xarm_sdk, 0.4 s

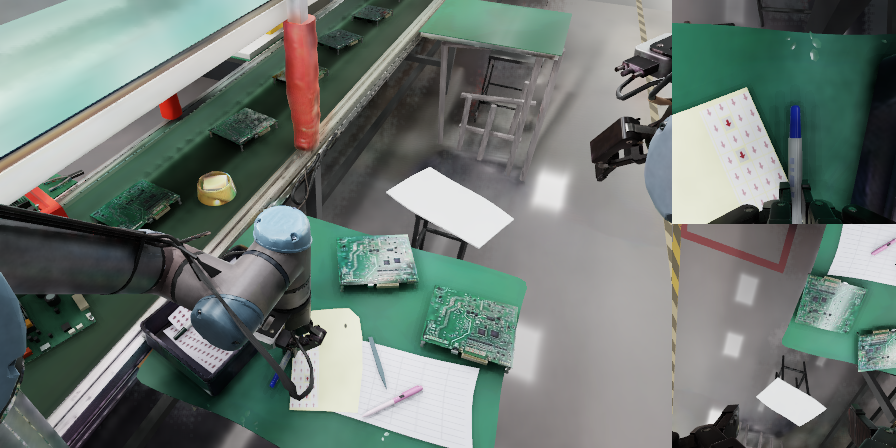R 374 -377 421, 47 -1 -88, 0 100 -1, 88. L 312 68 31, 1 3 -100, 28 96 4, 10. Camera -100 -66 756, 71 9 -70, 12 -99 0
right.set_servo_cartesian([373.9, -376.8, 421.3, -179.3, 27.8, -179.6])
right.set_gripper_position(850)
left.set_servo_cartesian([312.0, 68.3, 31.2, 178.0, 0.0, 163.9])
left.set_gripper_position(101)

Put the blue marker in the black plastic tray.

left.set_servo_cartesian([320.0, 97.6, 121.2, 174.9, 0.4, 161.0])
left.set_gripper_position(0)
